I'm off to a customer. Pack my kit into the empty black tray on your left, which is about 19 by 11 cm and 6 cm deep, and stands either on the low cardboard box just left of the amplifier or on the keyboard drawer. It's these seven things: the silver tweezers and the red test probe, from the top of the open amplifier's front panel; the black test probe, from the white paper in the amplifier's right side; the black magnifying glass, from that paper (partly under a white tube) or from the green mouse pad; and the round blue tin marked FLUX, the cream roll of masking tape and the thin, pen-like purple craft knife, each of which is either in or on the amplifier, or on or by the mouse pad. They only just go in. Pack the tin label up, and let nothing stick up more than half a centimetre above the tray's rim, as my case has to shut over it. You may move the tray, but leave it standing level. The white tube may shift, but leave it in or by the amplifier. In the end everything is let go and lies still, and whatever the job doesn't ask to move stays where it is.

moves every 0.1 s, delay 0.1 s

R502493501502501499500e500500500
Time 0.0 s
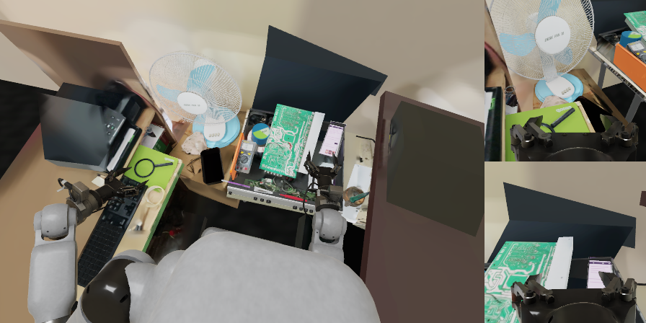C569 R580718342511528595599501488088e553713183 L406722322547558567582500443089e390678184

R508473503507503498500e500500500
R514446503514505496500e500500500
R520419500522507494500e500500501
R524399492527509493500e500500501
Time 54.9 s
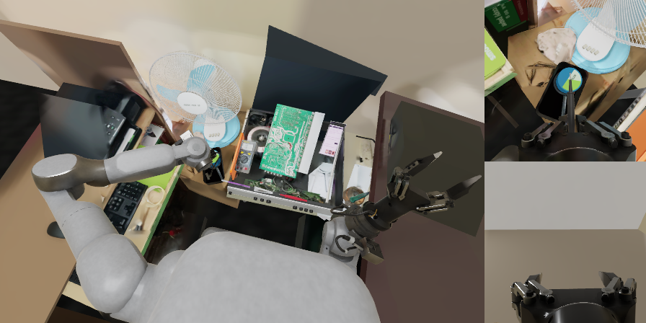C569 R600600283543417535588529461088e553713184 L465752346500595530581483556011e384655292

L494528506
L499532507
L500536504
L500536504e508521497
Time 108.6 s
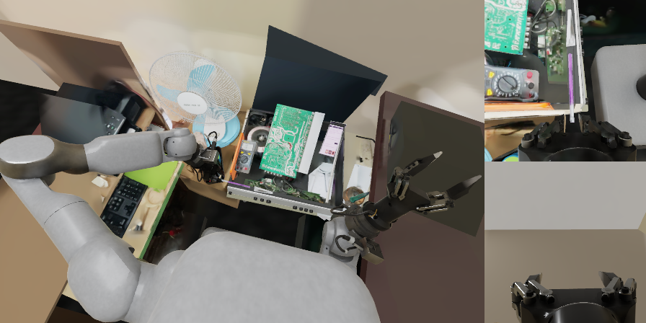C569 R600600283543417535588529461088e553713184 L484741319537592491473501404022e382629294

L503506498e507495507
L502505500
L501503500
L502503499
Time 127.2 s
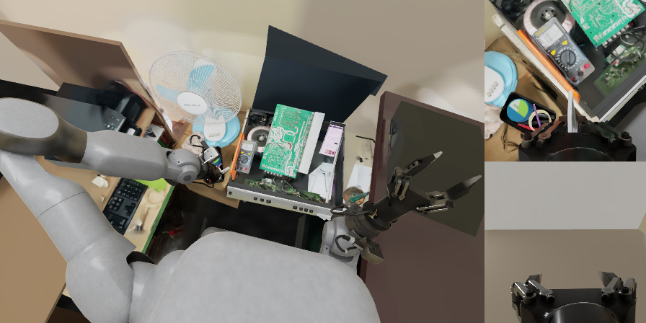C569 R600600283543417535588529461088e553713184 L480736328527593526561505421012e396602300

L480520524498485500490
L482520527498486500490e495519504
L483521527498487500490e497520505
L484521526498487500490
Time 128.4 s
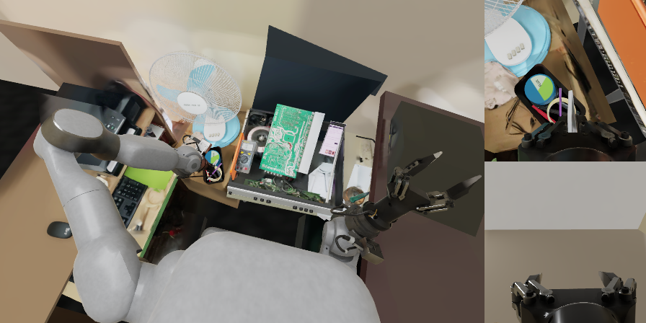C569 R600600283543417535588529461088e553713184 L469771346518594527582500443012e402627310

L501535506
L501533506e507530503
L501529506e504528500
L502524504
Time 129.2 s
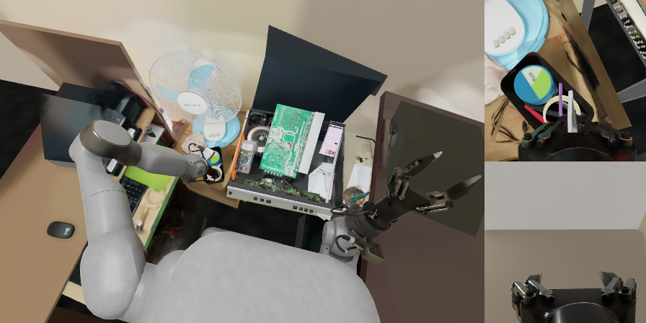C569 R600600283543417535588529461088e553713184 L469791347518595527582501443012e409643312

L503506504
L503506503
L502505503
L502504504
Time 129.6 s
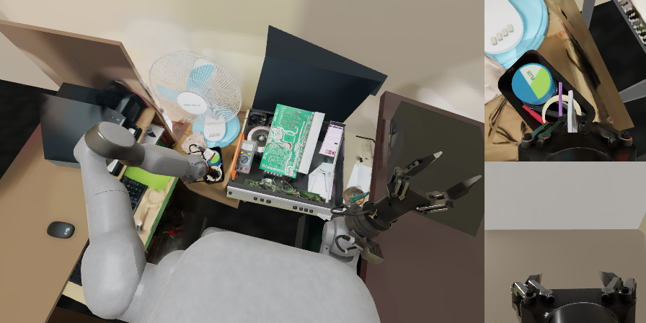C569 R600600283543417535588529461088e553713184 L469794348518595527582501443012e410645313

L502504503
L502502503
L502501503e498505498
L503501503e498505498
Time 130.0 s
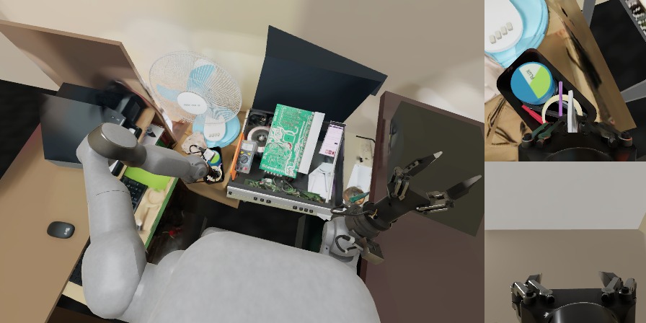C569 R600600283543417535588529461088e553713184 L470795348518594527582500443012e411646312

L501501502
L500500503
L500499503
L501499503
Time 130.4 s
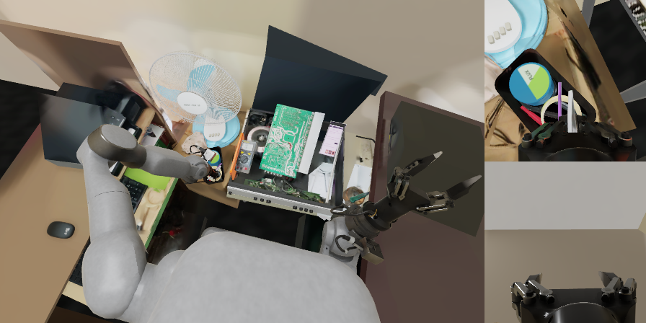C569 R600600283543417535588529461088e553713184 L470796348518594527582500443012e411647312

L501499502
L501499502
L501499502
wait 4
L500507500
L500513500
L500515498
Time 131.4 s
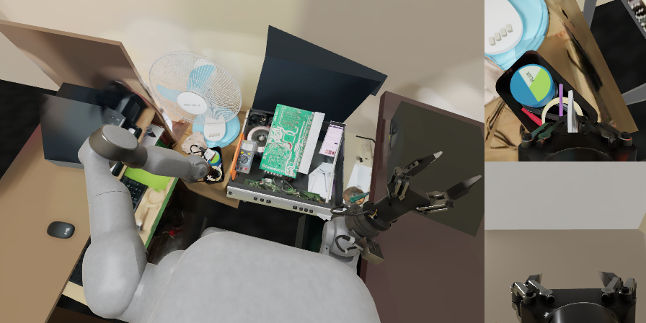C569 R600600283543417535588529461088e553713184 L470798349518594528582501443012e411648312

L500509498
L500507499
L501507499
L501508499
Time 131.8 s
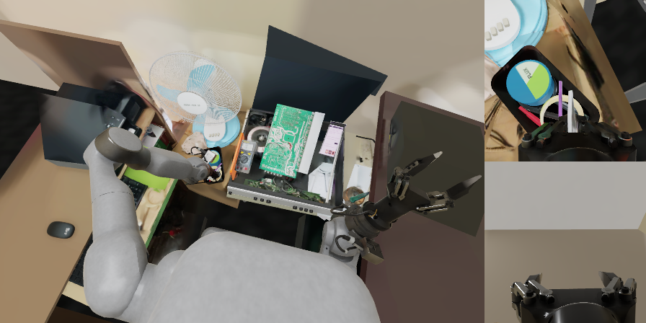C569 R600600283543417535588529461088e553713184 L470801349518594528582501443012e413651312

L501507499
L500506499
L500505499
L501505499
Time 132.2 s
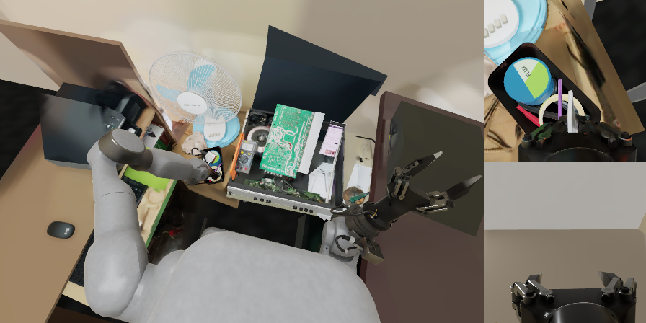C569 R600600283543417535588529461088e553713184 L470803349518594528582501443012e414653312

L501505499
L501503499499500500514
L501501499499500500509
L501500499500500499506e496503497
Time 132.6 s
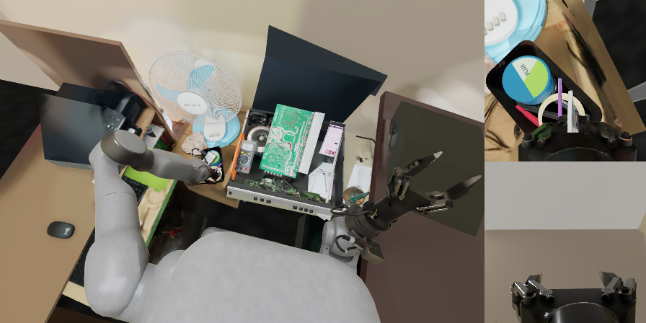C569 R600600283543417535588529461088e553713184 L470805349518595527582501443020e414654312

Le495503497
L499502498
L501501498
hold
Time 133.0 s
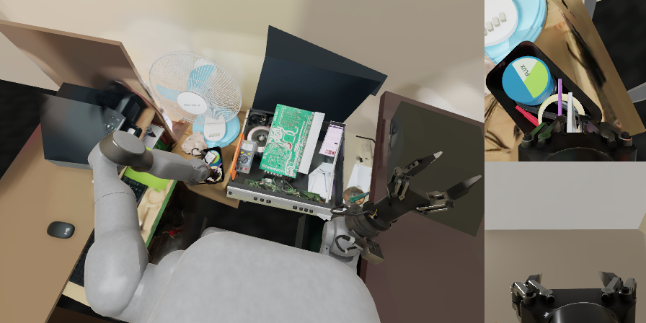C569 R600600283543417535588529461088e553713184 L470805349519594527582500443020e413654312

hold
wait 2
L498491498
L497483496
L494470494
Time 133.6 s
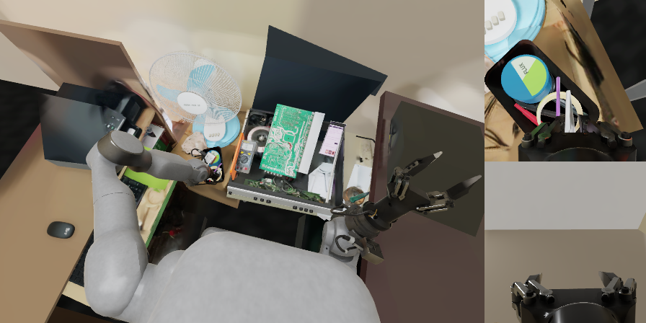C569 R600600283543417535588529461088e553713184 L469802347519594527582500443020e411651311

L493461490
L493463489
L496469490e474484489
L497482493e482494491
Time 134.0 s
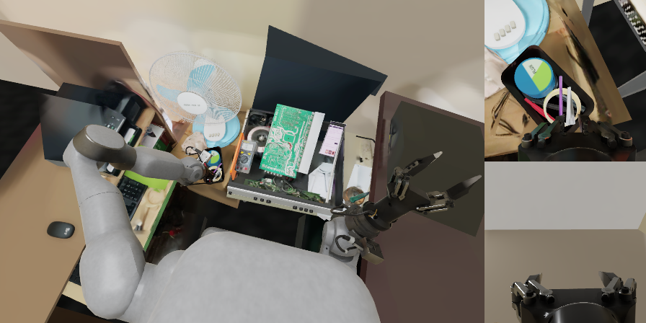C569 R600600283543417535588529461088e553713184 L466788343518595527582500443020e403643309

L501491498
L501497501
L500498502
L500499502
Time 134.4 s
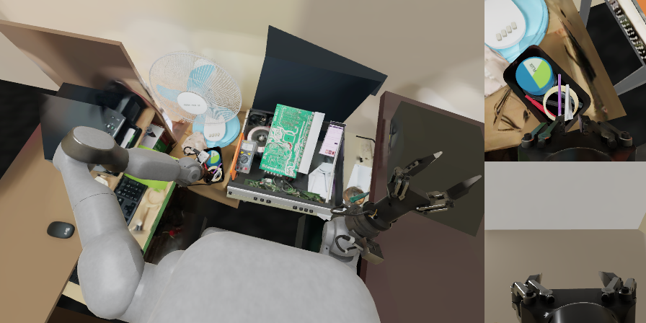C569 R600600283543417535588529461088e553713184 L466786342519594527582500443020e400642307

L500499502
L500499503
L500499502
hold
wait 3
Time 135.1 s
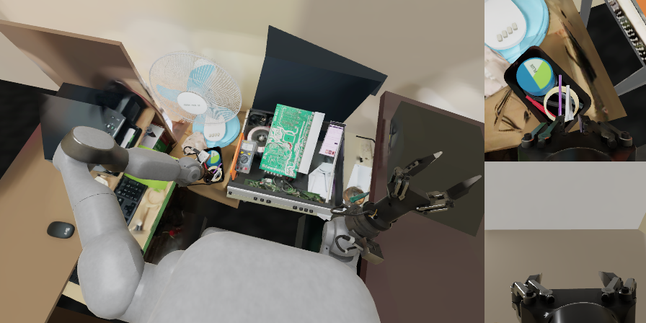C569 R600600283543417535588529461088e553713184 L466786342519594527582500443020e400642307

hold
hold
hold
hold
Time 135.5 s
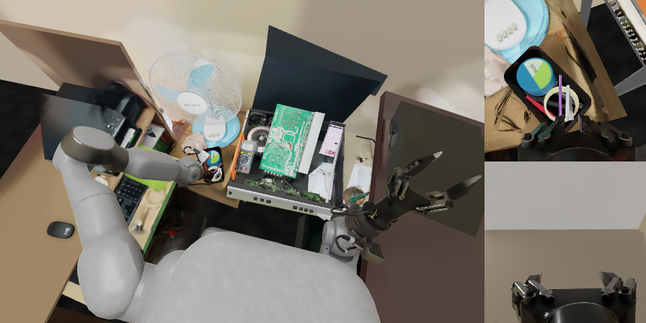C569 R600600283543417535588529461088e553713184 L466786342519594527582500443020e400642307

hold
hold
hold
hold
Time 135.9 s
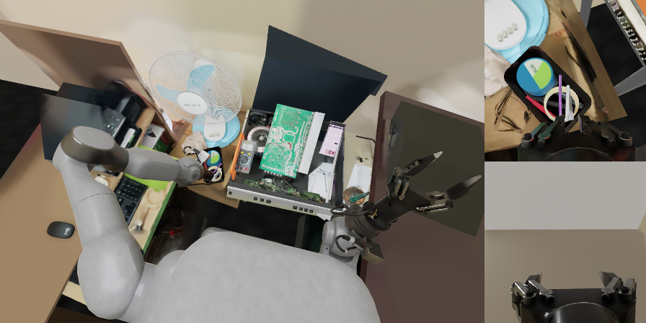C569 R600600283543417535588529461088e553713184 L466786342519594527582500443020e400642307

done
